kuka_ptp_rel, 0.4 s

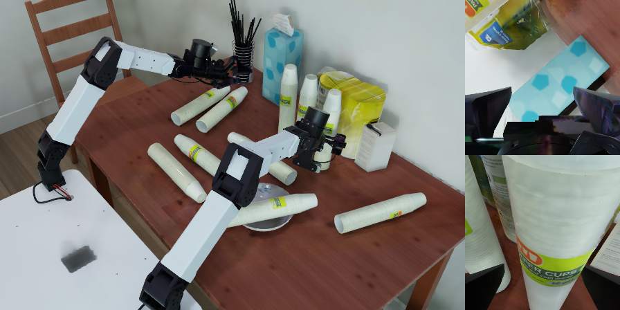R joints 10 152 135 -14 -7 174, 688 -135 116, 80 31 -52, 36 -93 0, 80. L joints -5 133 105 9 16 -47, 661 214 175, 89 -33 -33, -4 66 -75, 79. Camera -237 -854 988, 48 60 -64, 78 -62 0

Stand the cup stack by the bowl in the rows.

R: PTP_REL {A1 0.00, A2 0.08, A3 0.06, A4 -0.04, A5 -0.08, A6 -0.17}
R: GRIP(80.1)
L: GRIP(80.0)
